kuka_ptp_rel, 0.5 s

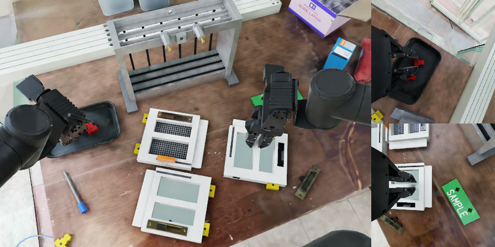R joints -57 -61 76 -106 -155 13 -75, 390 -249 22, 0 1 -100, -50 -87 -1, 16. L joints -84 34 -107 -73 152 10 60, 590 233 24, 29 17 -94, 50 -87 0, 29. Camera 155 50 783, 42 -15 -89, -34 -94 0

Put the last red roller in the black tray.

R: GRIP(0.0)
L: PTP_REL {A1 -0.04, A2 0.03, A3 -0.03, A4 -0.14, A5 0.04, A6 -0.03, A7 -0.01}
L: GRIP(44.6)
